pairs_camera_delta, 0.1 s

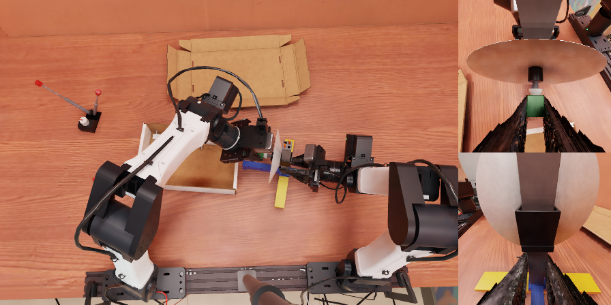R 148 35 843, -96 -11 27, 20 -92 33, 20. L 69 4 803, 69 38 62, -20 92 -35, 19. Camera 885, -1 -33 -95

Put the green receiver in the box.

R: position x=+19 y=-15 z=+15 rotation rx=-0.4 ry=+5.0 rz=+3.4 grip=-11 | L: position x=-6 y=-7 z=+6 rotation rx=-0.8 ry=-1.4 rz=-1.1 grip=-19
